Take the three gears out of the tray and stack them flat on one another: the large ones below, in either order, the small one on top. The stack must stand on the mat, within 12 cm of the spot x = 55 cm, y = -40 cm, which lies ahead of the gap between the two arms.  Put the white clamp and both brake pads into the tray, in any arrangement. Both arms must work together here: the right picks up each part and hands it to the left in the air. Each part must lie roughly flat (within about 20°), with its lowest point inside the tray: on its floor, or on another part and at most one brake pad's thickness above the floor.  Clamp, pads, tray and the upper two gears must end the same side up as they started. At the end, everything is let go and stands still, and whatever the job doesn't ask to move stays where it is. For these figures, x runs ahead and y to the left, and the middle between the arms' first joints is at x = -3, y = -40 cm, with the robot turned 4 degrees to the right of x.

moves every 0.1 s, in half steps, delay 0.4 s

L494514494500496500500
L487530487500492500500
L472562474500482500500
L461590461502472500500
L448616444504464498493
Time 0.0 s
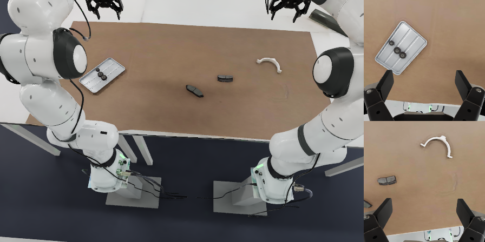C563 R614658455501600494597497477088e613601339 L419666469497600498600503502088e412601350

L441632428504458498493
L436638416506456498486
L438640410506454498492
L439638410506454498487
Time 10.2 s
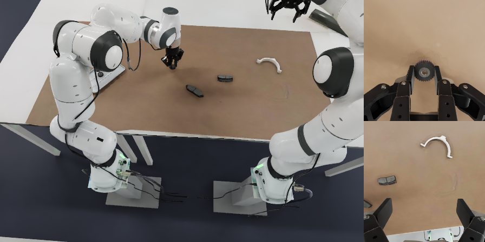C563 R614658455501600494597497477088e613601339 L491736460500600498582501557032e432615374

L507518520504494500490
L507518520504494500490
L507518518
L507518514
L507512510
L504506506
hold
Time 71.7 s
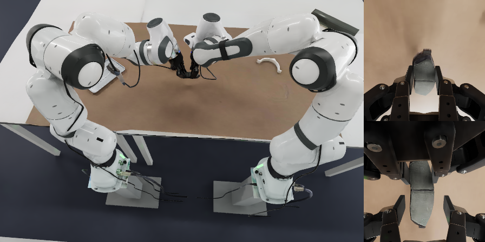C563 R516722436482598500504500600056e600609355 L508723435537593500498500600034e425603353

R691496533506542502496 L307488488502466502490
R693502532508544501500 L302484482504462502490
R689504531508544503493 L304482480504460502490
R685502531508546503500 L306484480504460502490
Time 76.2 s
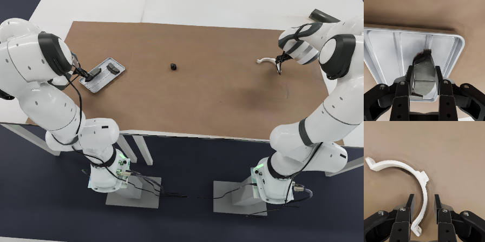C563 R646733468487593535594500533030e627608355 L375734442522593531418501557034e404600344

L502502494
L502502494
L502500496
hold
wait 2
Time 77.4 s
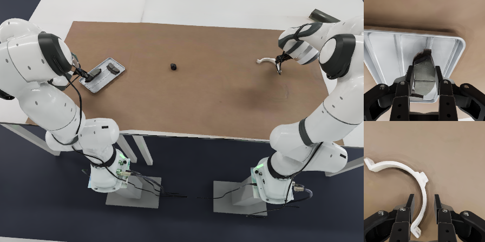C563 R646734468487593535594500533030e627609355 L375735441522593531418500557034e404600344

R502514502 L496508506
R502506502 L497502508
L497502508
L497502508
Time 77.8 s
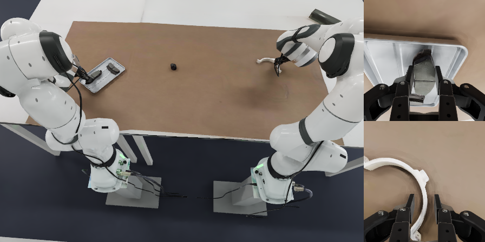C563 R646739468488593535595500533030e628610357 L374738440522592531418500557034e404600346

L497502508
L497502508
L497502508
L497502508
R500500500500498500470 L497502508500500500514
R500500500500500500470 L497500508500500500511
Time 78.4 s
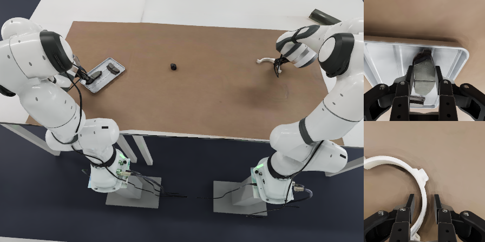C563 R646740468488593535594500533030e629611358 L374738440522593531418500557034e404601347

R500500500500500500470 L496500506500500500511
R498500500500500500486 L498500504498500500508
R498500500500500500493
R498500500500500500493 L502504496
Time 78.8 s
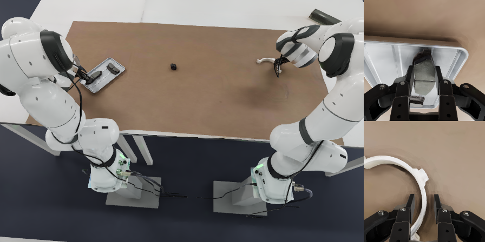C563 R646740468487593535594500533022e629611358 L374738441522593531418500557036e404601347

R500500500500500500493 L502506496
L502506496
L502506496
L502506496
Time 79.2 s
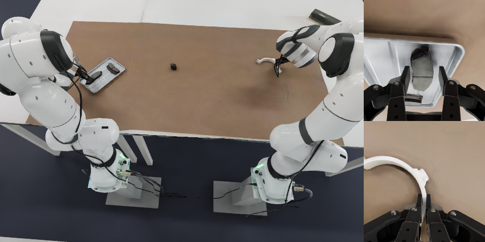C563 R646740468487593535594500533007e629611358 L374738442521592531418500557045e404601347

L502506496
R500484500 L502488496
R500468500 L502470496
R492434499 L518438499498502498500
R481404493498498500493 L536408497
R431408483496490500493 L588408498502508496500
R384422472496486498493 L634420497504512496500
R345450465496480498493 L668440492504516498500
R328474456494478496493 L683460485502516498500
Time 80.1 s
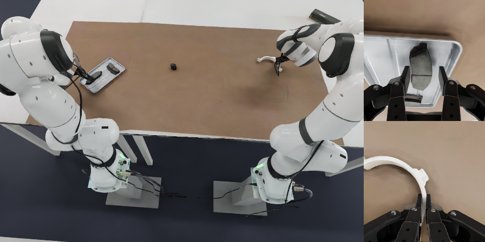C563 R646737470487592536594500534007e628610357 L374736443521593529419500558045e404600346

R328486450494478494493 L681470481500516500500
R336488451494480494493 L673470484502516502500
R342488455495480492493 L667470486504514502495
R347486457497480492493 L664470488504514502495
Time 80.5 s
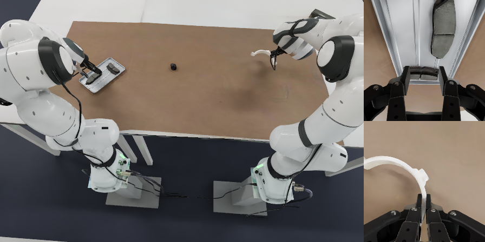C563 R630727471482592536591501542007e623607352 L392726446525592529423501564045e407599338

R349486459499480492493 L662470491504514500493
R349486459499480492493 L662468493504514500500
R349486461499480492493 L662466499504514500500
R349486463499480492493 L665464504504514498500
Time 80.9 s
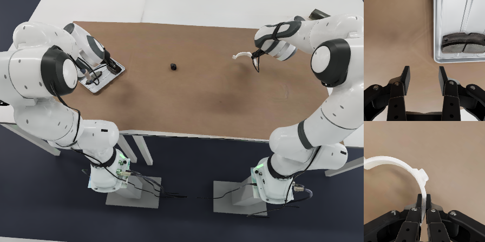C563 R603726468477592532585503553007e617605350 L419723447528592526430502571043e410599334

R349486467499480492493 L665468510504514498500
R348486473499480492493 L665474514502514500500
R346488479500478494493 L666482518500514500495
R342492483500478494493 L666486522500514500495
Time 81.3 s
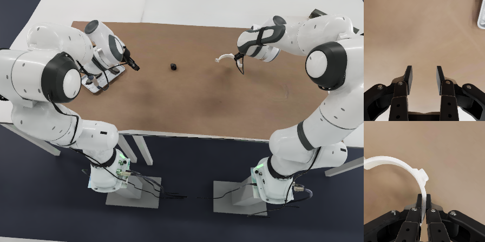C563 R577725465473592529578503563007e612605350 L445719447531592524437501578038e413599333

R349498487498480496493 L658490529500512500494
R355502490498480496493 L653494533500510500500
R377506493496484494493 L629502543500506502500
R395506495498486494493 L610510548
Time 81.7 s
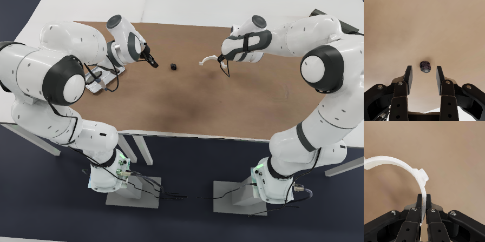C563 R553722461471592527569501572007e607605350 L471714447534591522445501583036e417599336

R424506499498490494493 L579512547
R448506500498494494493 L557514542
R474506500497498492493 L532508530
R492504501497500492493 L517502519
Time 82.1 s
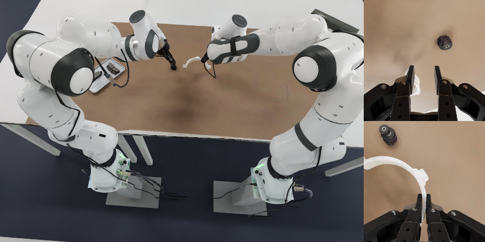C563 R530721458468592523561501579007e603608354 L493713450536591520450501587032e421601346

R502504500497500492493 L507496510
R506504500499502492493 L502492504
R506504498499502492493 L500492502
R506504498499502492493 L500492502
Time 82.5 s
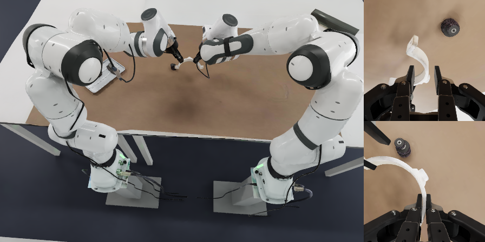C563 R521721458466592522557502582007e600610357 L502715455536592519451501587032e424603355

R506504498499502492493 L500492502
R506504498499502492493 L500492502
R506504498499502492493 L500494502
R506504498499502492493 L498496500
R506504498499502492493 L496496500
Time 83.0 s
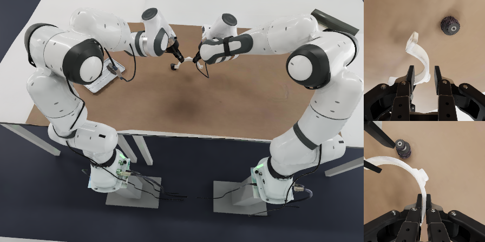C563 R521721458466592521557502582007e600610358 L502715456536591519450502587032e424604356

R504502498 L494498500
L494498500
L494498500
L494498500
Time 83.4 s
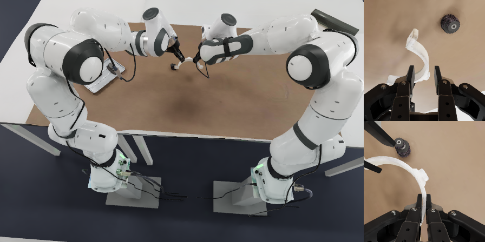C563 R521722458468592521558501582007e600610358 L503715456535591520450501586032e424604356

L494498500
L494498500
L494498500
L496498498
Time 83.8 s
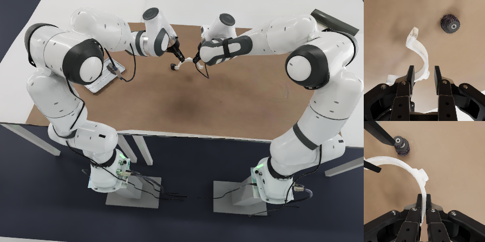C563 R521722458470593521558500582007e600611358 L503715456535591520450501586032e424604356

L498498498
hold
hold
hold
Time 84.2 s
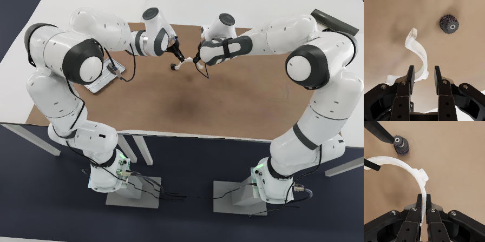C563 R522722458470593521558500581007e600611358 L503715456535591520449501586032e424604356

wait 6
L504512502
L512526505500498500500
L519536509
L525548512500496498500
L525550510
L523546510
L521534509
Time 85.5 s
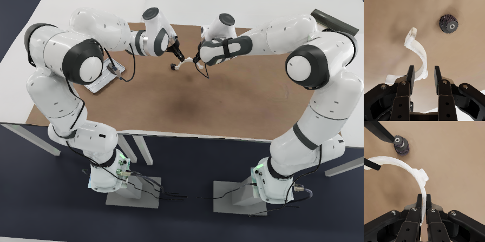C563 R522722458470593521558500581007e600611358 L503715456535592520449500586032e424604356

L517524509
L515516509
L515514509
L515514509500498500468
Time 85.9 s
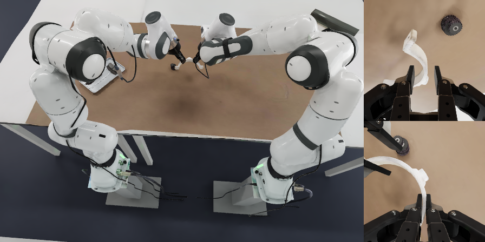C563 R522722458470593521558500581007e600611358 L504719457535591521448500585032e425605359

L515514509500498500468
L515512507500500498468
L511512509500500498484
L512510505498502498493
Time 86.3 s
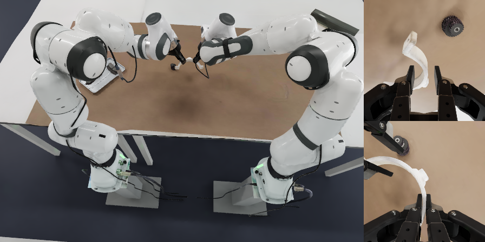C563 R522722458470593521558500581007e600610357 L504720457535591521447500585032e425605360

L510510505498502498493
L510510505498502498493
L510510505
L510510503
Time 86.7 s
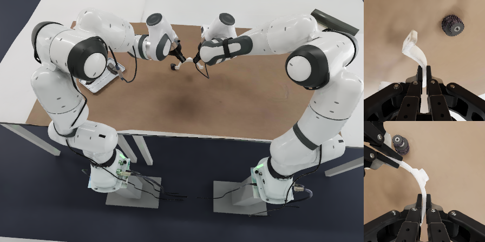C563 R522722458470593521558500581007e600610357 L505720457534591522446500584008e426606360

L510510503
L510510503
R498500500500498502521 L510510503
R498500500500498502521 L510510503
R496500500500498502521 L508510503
R496500500500498502511 L506508504
L502502506
L502500506
L500498504
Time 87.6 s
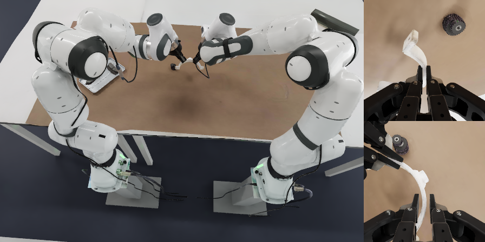C563 R522722458470593521558500581023e600610357 L506721457535591522447500585008e426606361

L500500504
hold
hold
L500500504
R502496498
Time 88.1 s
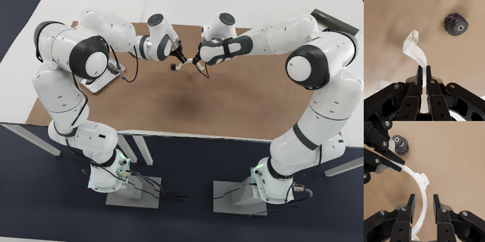C563 R522722458470593521558500581028e600610357 L506722457535591521447501585008e426606362

R506490498
R510480495
R511468491
R521456486 L484502499
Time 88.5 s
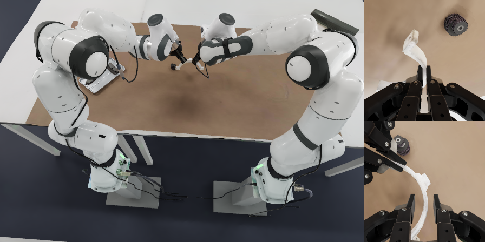C563 R522722458470593521557500582028e600610357 L506722458535591521447501585008e426606362

R531450480 L466504498
R552452474 L426508497500508502493
R570456471 L389512492500514502493
R586462470496502498508 L357510484500534504493
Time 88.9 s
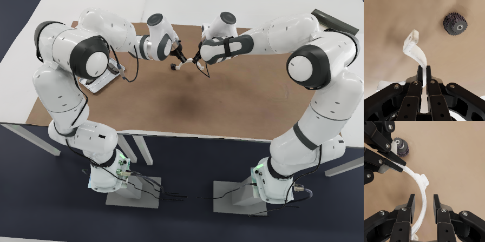C563 R522719459469592522557499582028e600610356 L506722458535591521447501585007e426606362

R568474473496502496508 L374502475500534504493
R570478473496502498508 L361492466500552504493
R570478473496500498509 L351486458500566504493
R580476472496500500509 L328488456500580504493
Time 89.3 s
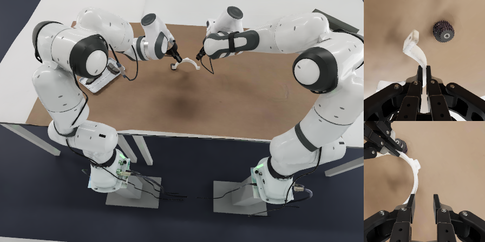C563 R526713458468592522557500582028e602607352 L501723460537591520450501587007e425606362

R590472474498500498516 L311488459500586504493
R594468471498502498508 L309490461500588502493
R594466471498502498515 L315490465500590502493
R594466471496502500508 L317492469500590504493
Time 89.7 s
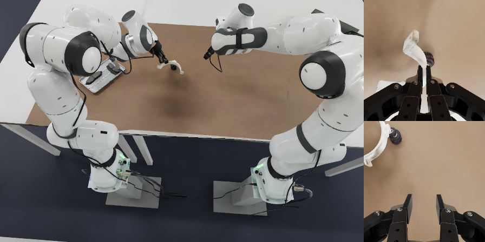C563 R538710457469593522557499582040e604603345 L479725460541591508478501598007e420605361

R588468472496502500516 L320496473498592506493
R584468474498502500509 L320502477496592506493
R574472475498502502515 L320508481496592506493
R566474475498500502507 L318512485494592506493
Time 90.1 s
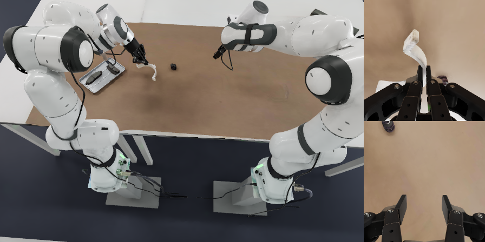C563 R551706456470593522557499582056e606601338 L451725456542590491524499597007e413604360

R556476476496500502512 L321512487494588506493
R550478476496500502506 L325510486494586506493
R541480479498502502509 L357526488494570506493
R535482481 L385542488494554506493
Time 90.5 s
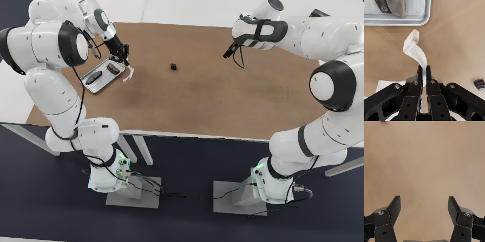C563 R564702454470593522557499582071e607599332 L425724453532591475566497575007e408606364

R527484480498502502508 L427548487494534506493
R521486480 L455548487494520506493
R513488483 L471532492496510506493
R507490483 L475516494497506508493
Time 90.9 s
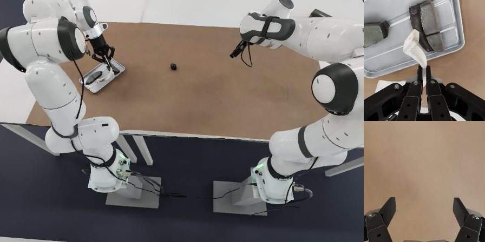C563 R571700453471593522557499582080e607599329 L404726452520592466589497545007e404609369

R503492486 L475504494499504508493
R501492486 L475498494499502508493
R501492486 L477496494499502508493
R501492486 L477498494499502508493
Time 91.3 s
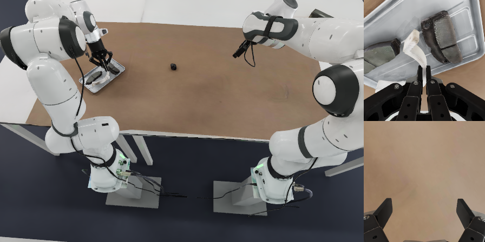C563 R574699453471593522558498582088e608598327 L398733452516591462594497533007e402612374

R501492486 L477498492499502508493
R503492488 L477498492499502508493
R501492492 L477498492499502508493
R502496494 L477498492499502508493
L477498492499502508493
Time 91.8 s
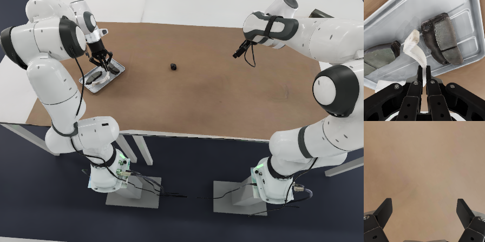C563 R574699452471593522558499582088e608598327 L398734452516591462595497532007e402612374

L481498491498500506493
L487498493
L496498494
L500496496
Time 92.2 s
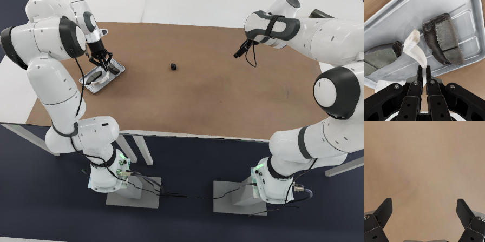C563 R575698451470593522558500581088e607598326 L397734452515591462595498531007e402612374

L502496496
L502496496
L502496496
L502496496
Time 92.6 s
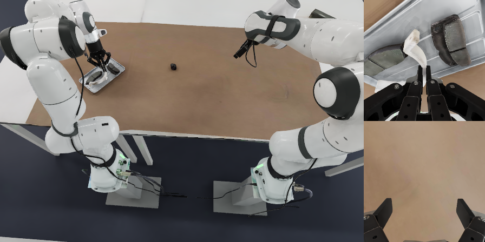C563 R575698451470593521558500581088e607598325 L394734451513591461595499531007e402612374

L502498496
L502498496
L502498496
L500498496
L500498496
L500498496
